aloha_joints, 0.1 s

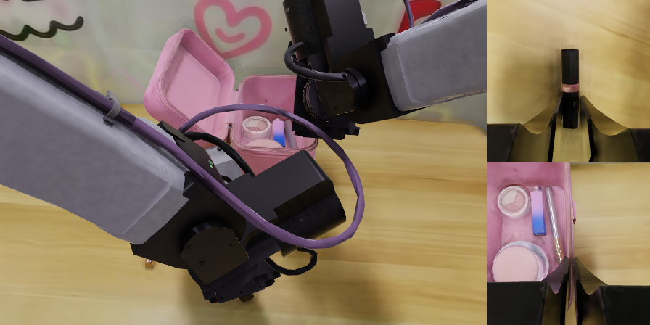R joints 31 92 50 2 26 20, 385 -78 106, 82 -3 -57, -4 -100 0, 5. L joints -62 87 37 -21 -35 -77, 191 16 22, 63 3 -78, 29 -94 20, 18. Camera -92 -4 458, 74 4 -67, 7 -100 1
[-1.082, 1.523, 0.644, -0.359, -0.603, -1.346, 0.21, 0.537, 1.600, 0.877, 0.034, 0.461, 0.349, 0.05]

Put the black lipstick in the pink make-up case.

[-1.081, 1.508, 0.647, -0.375, -0.602, -1.343, 0.00, 0.537, 1.600, 0.877, 0.034, 0.461, 0.349, 0.00]
